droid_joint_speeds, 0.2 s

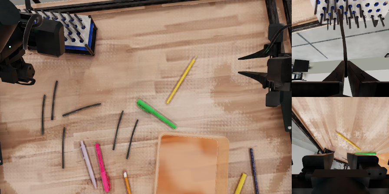R joints -52 34 17 -26 -27 -48, 124 -268 117, 24 75 -61, -94 3 -34, 30. L joints 35 80 73 -49 -29 145, 243 197 250, 67 -18 -72, 29 96 3, 3. Camera 5 -8 699, 11 -1 -99, -11 -99 0

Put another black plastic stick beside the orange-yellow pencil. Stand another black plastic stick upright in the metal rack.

[0.00, 0.00, 0.00, 0.00, 0.00, 0.00, 0.63, 0.04, -0.30, -0.85, 0.82, -0.41, 0.43, 1.00]
